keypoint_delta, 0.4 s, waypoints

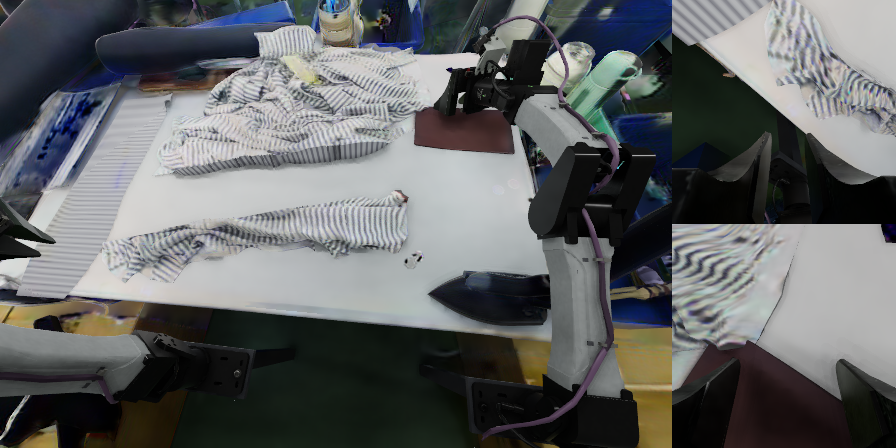R 270 539 594, -44 46 77, 90 20 39, 80. L -549 399 158, -6 98 20, 71 -10 70, 27. Camera 566, -6 91 41, 100 7 0

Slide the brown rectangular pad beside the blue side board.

R523488459472525417441533463 L500500500503500503497500496
